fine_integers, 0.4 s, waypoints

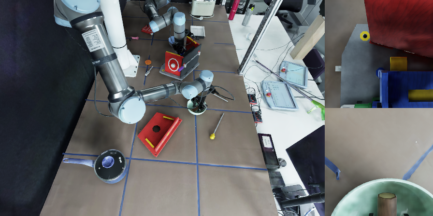R 602 -417 31, -1 -1 -100, 65 -76 0, 44. L 466 16 132, 9 5 -99, 80 -60 4, 9. Camera 404 -1125 1024, -3 57 -82, 100 7 1
60164,-41741,3064,29403,10960,-238,4389,46564,1568,13230,-27984,-14045,-1575,886

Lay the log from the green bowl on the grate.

59993,-41625,2496,29403,10960,-238,370,46554,1573,13136,-27982,-14041,-1557,0
